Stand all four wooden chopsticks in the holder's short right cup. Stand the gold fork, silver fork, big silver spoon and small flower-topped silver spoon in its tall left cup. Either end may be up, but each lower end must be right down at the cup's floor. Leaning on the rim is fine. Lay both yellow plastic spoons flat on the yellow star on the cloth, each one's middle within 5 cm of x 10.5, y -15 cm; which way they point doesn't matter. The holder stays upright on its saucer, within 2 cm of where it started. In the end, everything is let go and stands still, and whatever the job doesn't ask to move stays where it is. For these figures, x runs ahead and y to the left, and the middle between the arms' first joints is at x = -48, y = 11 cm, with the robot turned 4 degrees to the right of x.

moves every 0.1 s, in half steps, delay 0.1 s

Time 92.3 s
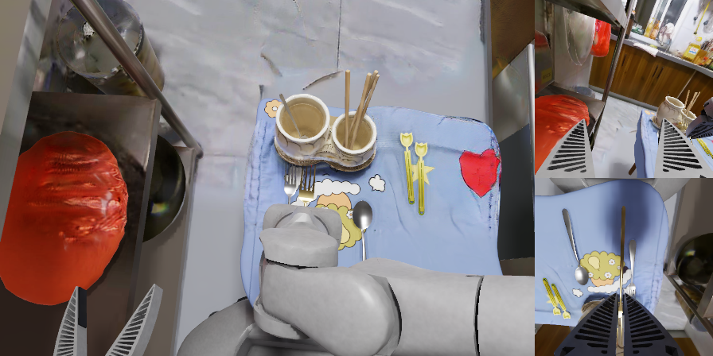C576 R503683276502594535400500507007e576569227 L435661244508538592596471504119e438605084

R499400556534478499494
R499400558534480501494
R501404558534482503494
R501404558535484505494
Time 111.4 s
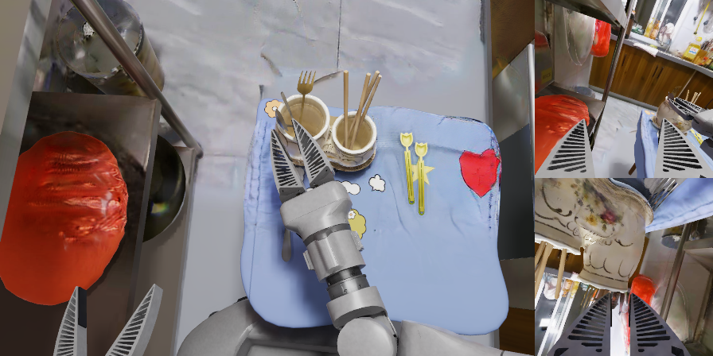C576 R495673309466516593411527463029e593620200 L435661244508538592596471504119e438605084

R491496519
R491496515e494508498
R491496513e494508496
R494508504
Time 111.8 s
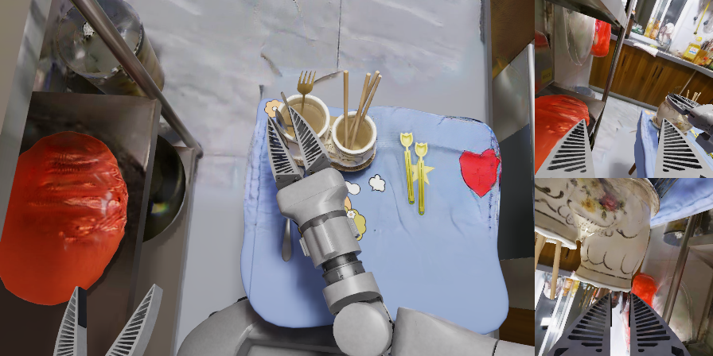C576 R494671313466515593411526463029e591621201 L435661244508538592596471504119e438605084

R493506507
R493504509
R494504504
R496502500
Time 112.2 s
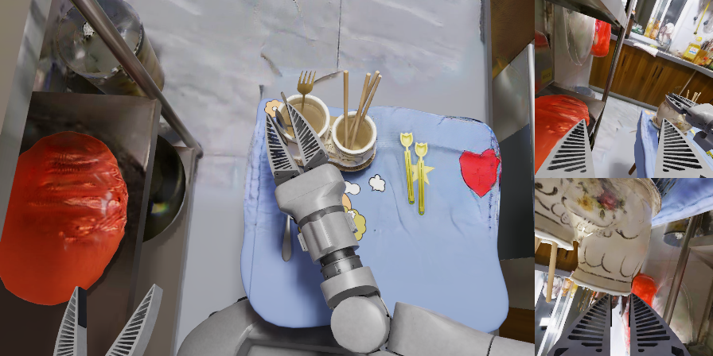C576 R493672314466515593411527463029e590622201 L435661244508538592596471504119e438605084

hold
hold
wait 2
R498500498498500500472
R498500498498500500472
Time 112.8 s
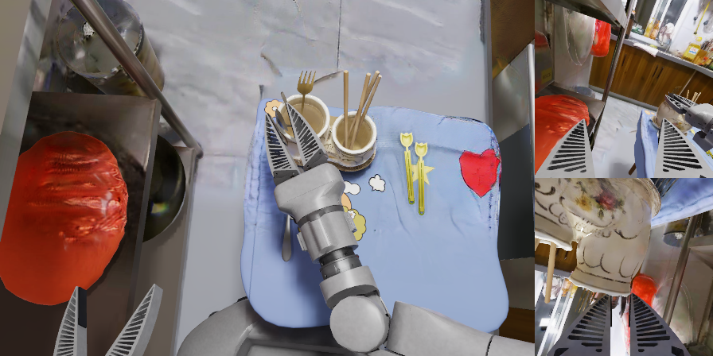C576 R493672315466515593411527463029e589622201 L435661244508538592596471504119e438605084

R498498500500498500492
R504498504502500500494
R504498504502500500494
R502498502500500500494
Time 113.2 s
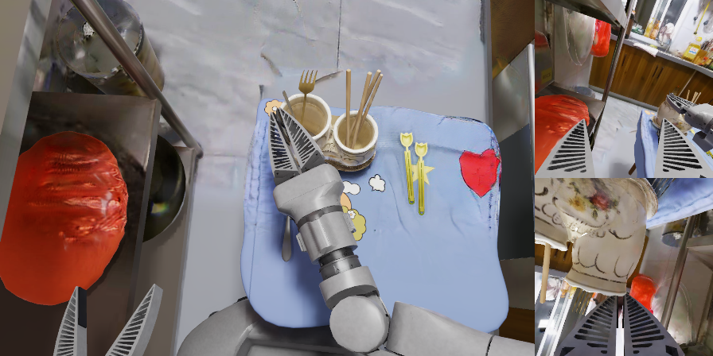C576 R492673314465516592411526462008e589622201 L435661244508538592596471504119e438605084

R498486500
R496476502
R489444507
R483416509
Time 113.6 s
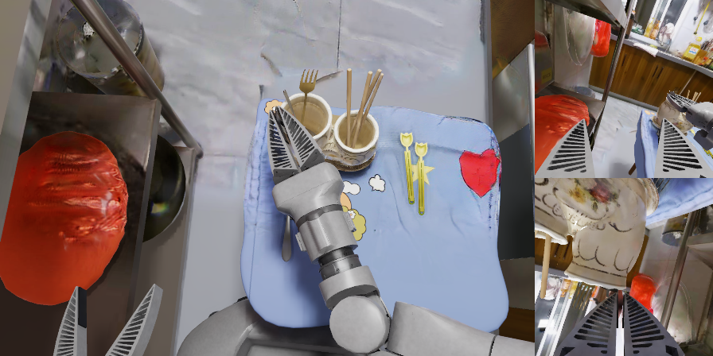C576 R492669314465516592411526462008e590620202 L435661244508538592596471504119e438605084

R487438507
R496478504
hold
hold
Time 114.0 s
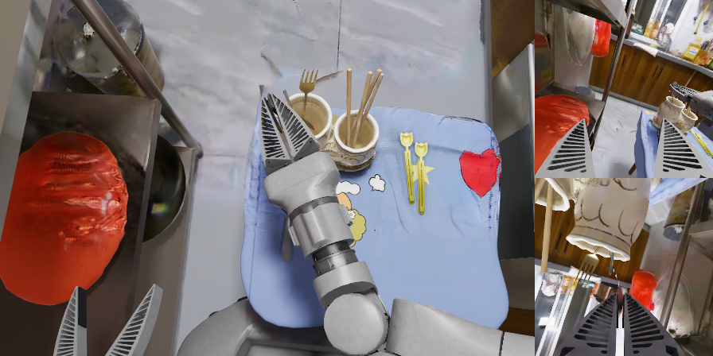C576 R490660315465515592411526462008e591616204 L435661244508538592596471504119e438605084

R508516501498502504494
R514530503497502508494
R514536501497500508494
R512530501497500508494
R506516500
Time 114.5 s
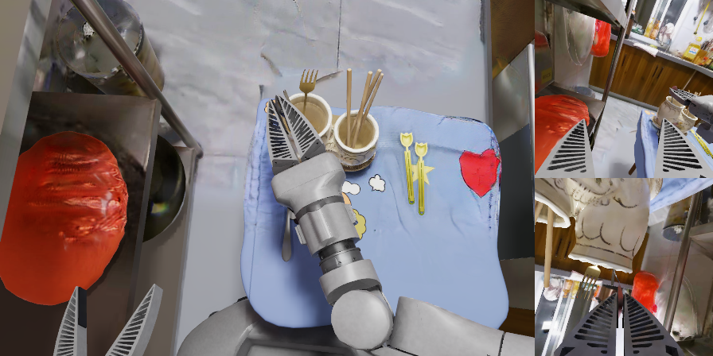C576 R492665316466516593410522463008e591618203 L435661244508538592596471504119e438605084

R504512498
R506514500498502504494
R506514500
R502512498498500504494
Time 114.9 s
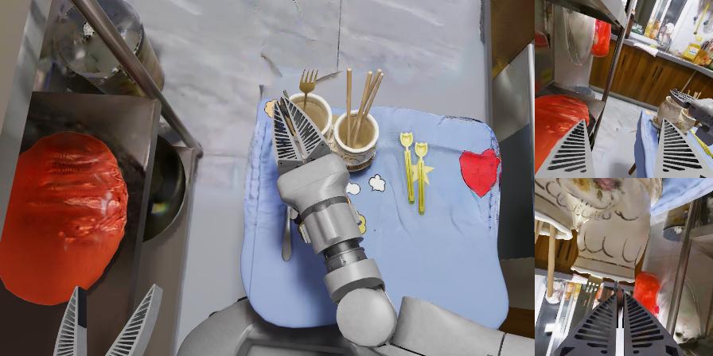C576 R494668317466516593409519463008e591620201 L435661244508538592596471504119e438605084

R500512498
R502512498498500504494
R504512498498500506494
R502510498
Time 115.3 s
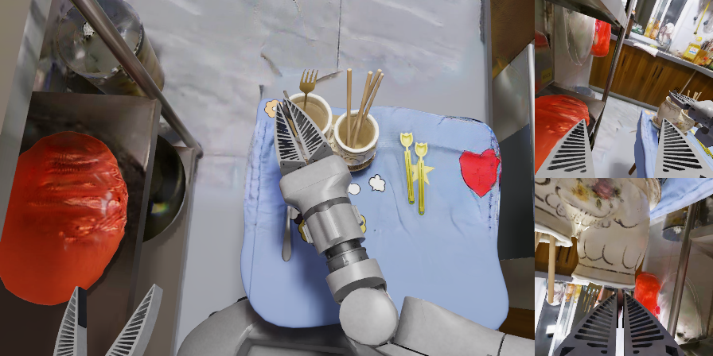C576 R495670317466516593409517463008e591621201 L435661244508538592596471504119e438605084

R500506498
hold
hold
hold
hold
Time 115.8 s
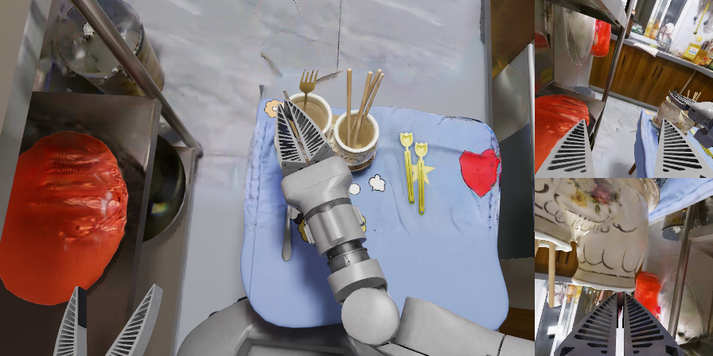C576 R495671317466516593408516463008e591621200 L435661244508538592596471504119e438605084

hold
hold
R500500500500500500529
R500500500500500500529
R503494488498500500521
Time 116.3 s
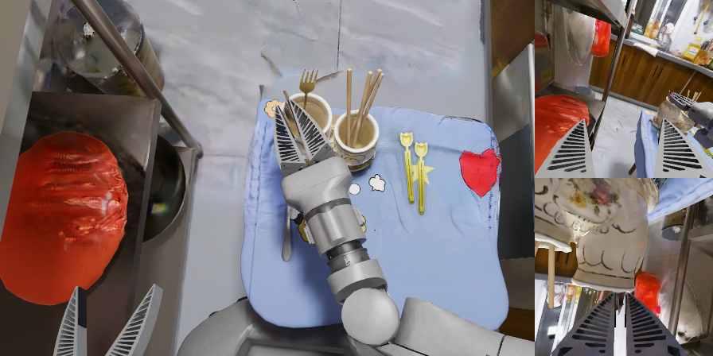C576 R495671316466516593408516463015e591621200 L435661244508538592596471504119e438605084

R508488477496502498500
R519480462488506495500
R524472450479508494500
R520472450473510492500
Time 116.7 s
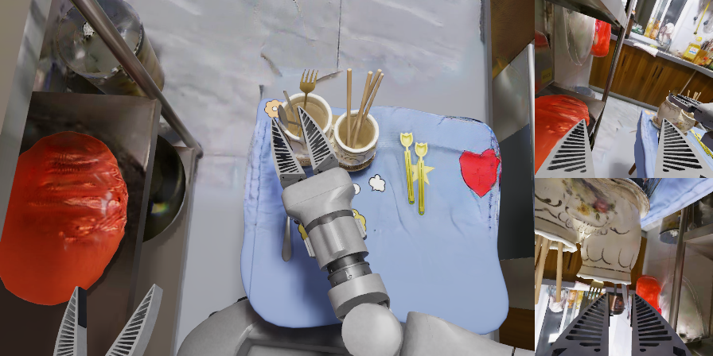C576 R497669310468523592407513465036e595618200 L435661244508538592596471504119e438605084

R518478454469512492500
R509480463469512492500
R505488465469512492500e488478529
R498498470469512494500e477486534
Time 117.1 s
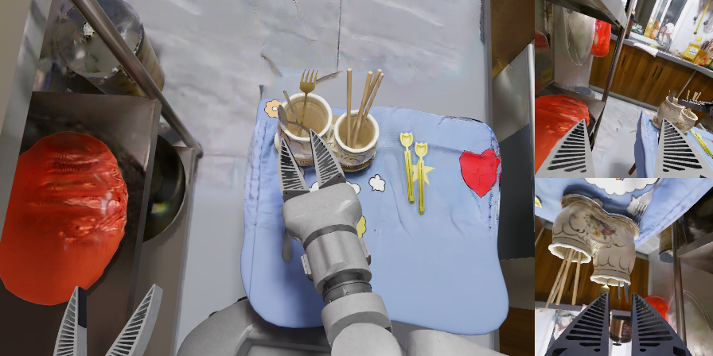C576 R501667301479546586404509472036e597610203 L435661244508538592596471504119e438605084

R493516466467512495500
R490518475467510495500
R491522485470512496500
R493530491470514496500
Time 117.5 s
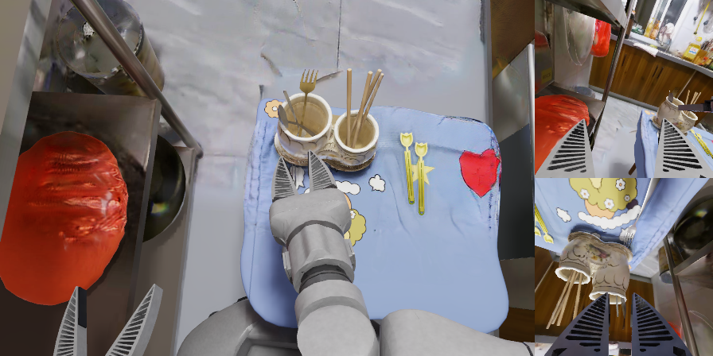C576 R500671294487565575402505478036e592607210 L435661244508538592596471504119e438605084

R491538491468512497500
R492544499468512497500e451470542
R492550503470514498500e449466542
R489550511472514500500
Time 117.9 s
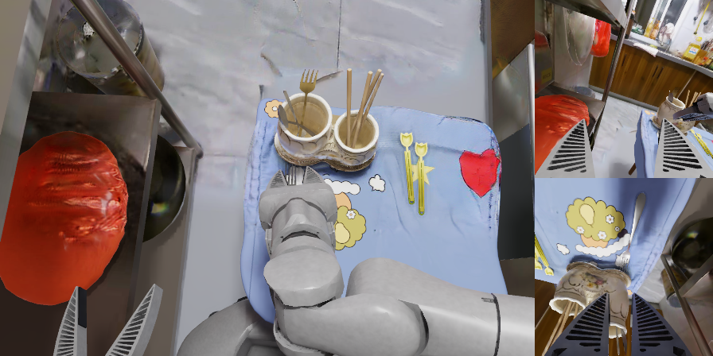C576 R499683291496584554401502489036e581604218 L435661244508538592596471504119e438605084

R491556513470514500500
R495534506482506497500
R495538506484506499500e461480519
R494556502478510502500e451482520
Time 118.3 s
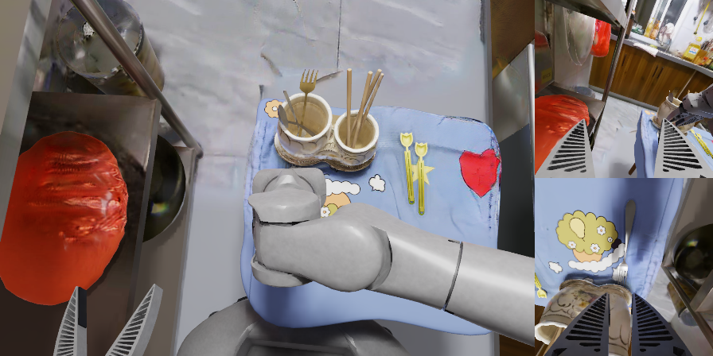C576 R497694292499592538400500499036e571603223 L435661244508538592596471504119e438605084

R498538520484508499500
R499534512488504499500
R500534504490502499500
R500534498492500499500
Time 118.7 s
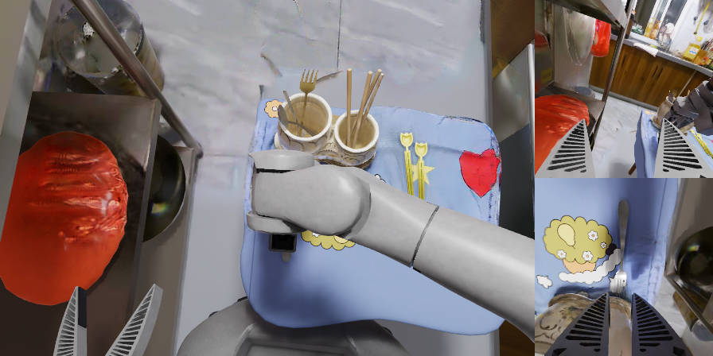C576 R497702295500596528400499505036e563602226 L435661244508538592596471504119e438605084

R500528498494500498500e480494506
R502524496e484490505
R499506510498500500500
R500506506
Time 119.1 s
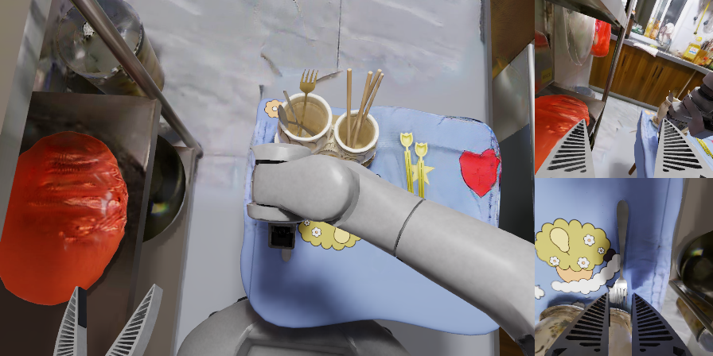C576 R497708294501597523400499506036e559602226 L435661244508538592596471504119e438605084

R502508502
R502512498496498498500
R504516498
R502514496
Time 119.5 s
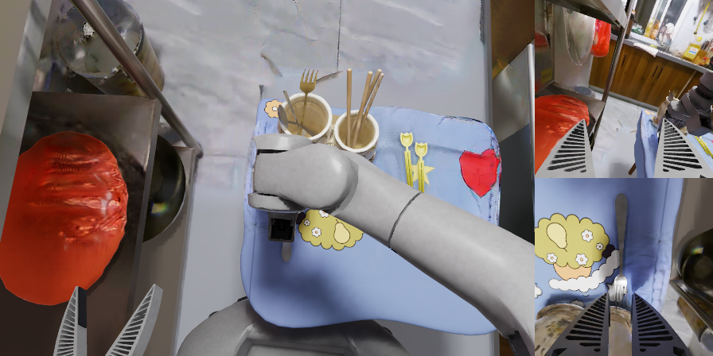C576 R497709296501597522400499507036e556602226 L435661244508538592596471504119e438605084

R502508494
R504504494
R504504496
R504504496
R504504496
R502502498
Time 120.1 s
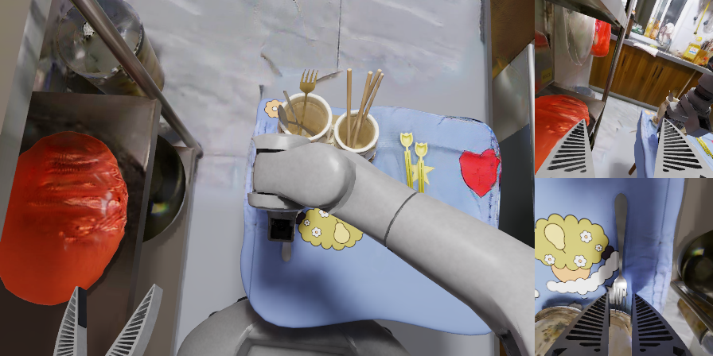C576 R497710296501598522400499507036e555603226 L435661244508538592596471504119e438605084

hold
hold
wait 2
R502506500
R502512498
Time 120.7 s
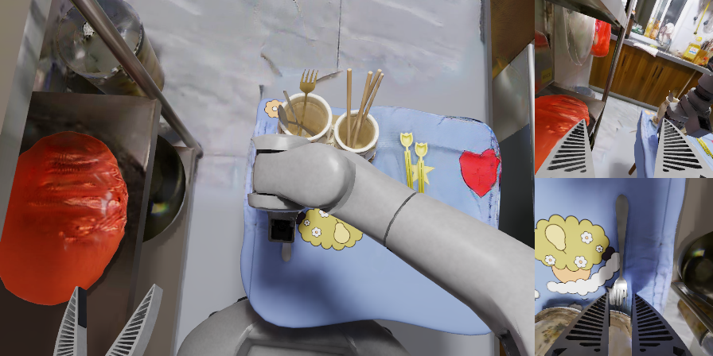C576 R497711295501598521400500506036e555603226 L435661244508538592596471504119e438605084

R500514498
R498510500
R498510500
R500510500
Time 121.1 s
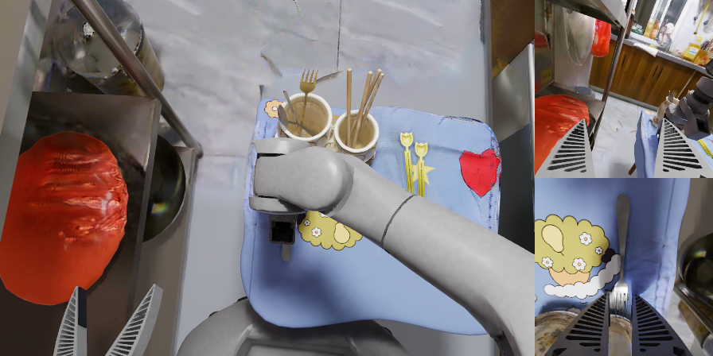C576 R497713295501598521400500506036e554604225 L435661244508538592596471504119e438605084

R500510500
R500506502
hold
hold
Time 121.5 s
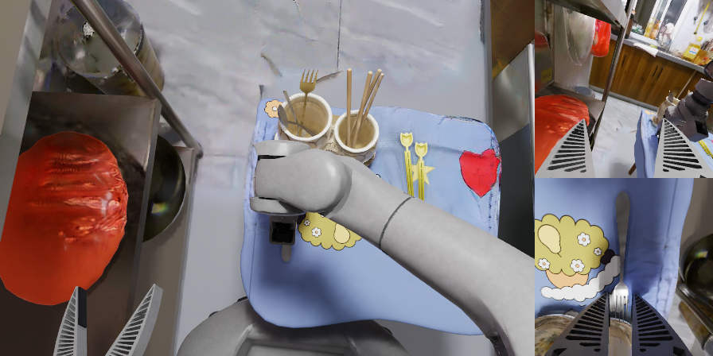C576 R497714295501598521400500506036e554605225 L435661244508538592596471504119e438605084

hold
R500500500500500500465
R500500500500500500465
R500500500500500500481
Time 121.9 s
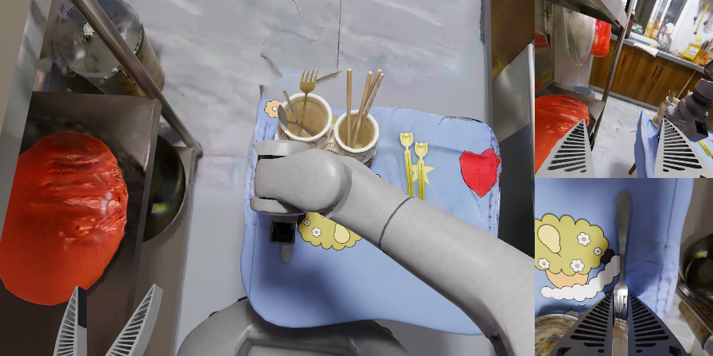C576 R497715295501598521400500506021e554605225 L435661244508538592596471504119e438605084

R500500500500500500481
R500500500500500500481
R500498496
R499496492
R501484486
R501472482
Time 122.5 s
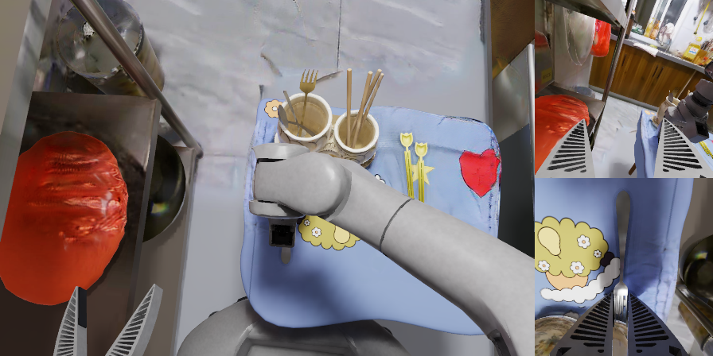C576 R497714293501598521400500505021e555605225 L435661244508538592596471504119e438605084

R499454490
R500442498
R500458504
R501480508e506480505
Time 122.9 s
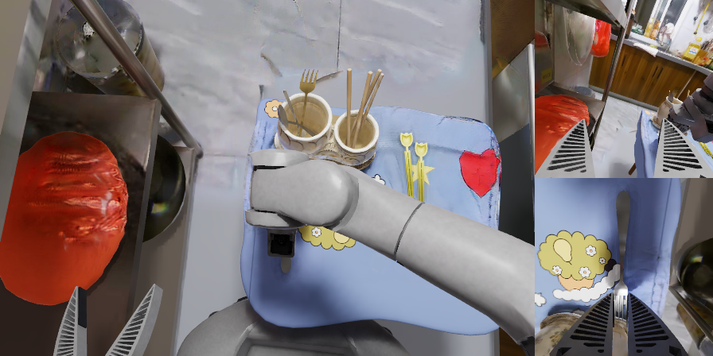C576 R497708290501598521400500505021e560602226 L435661244508538592596471504119e438605084

R498490506e502486504
R497490508
R496492504
R496492504
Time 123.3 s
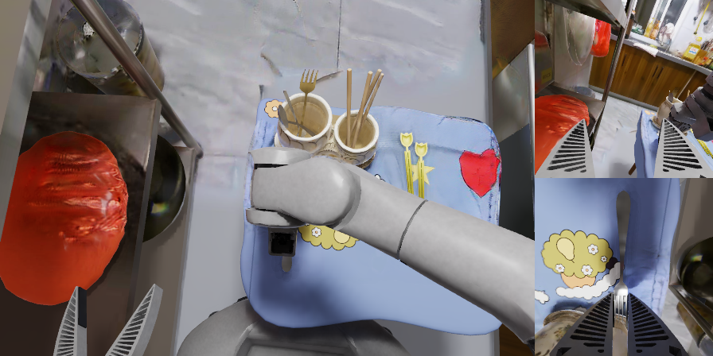C576 R497707290501598521400500505021e560600226 L435661244508538592596471504119e438605084

R496494504
R498496502
hold
hold
